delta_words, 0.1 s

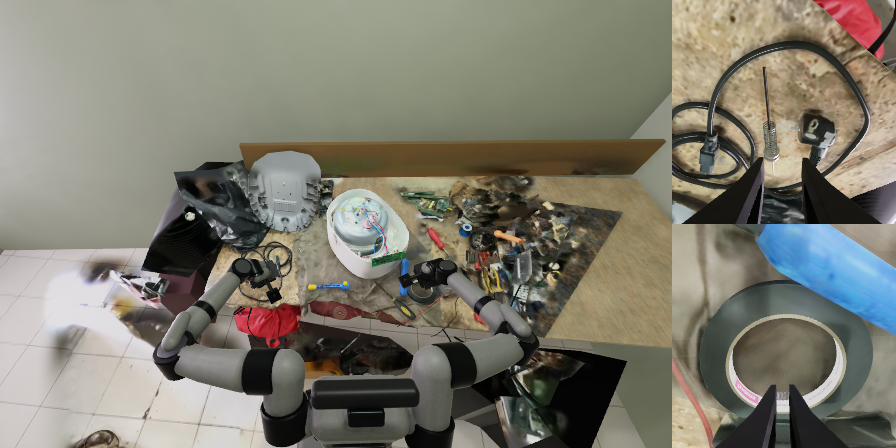R 349 1086 562, 5 100 2, -29 0 96, 7. L -267 1031 553, -15 96 24, -85 0 -53, 22. Camera 1135, 0 78 63, 100 0 0

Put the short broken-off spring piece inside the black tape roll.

R left 5 down 23 away 2 tipaway 0 close 7 L open 1
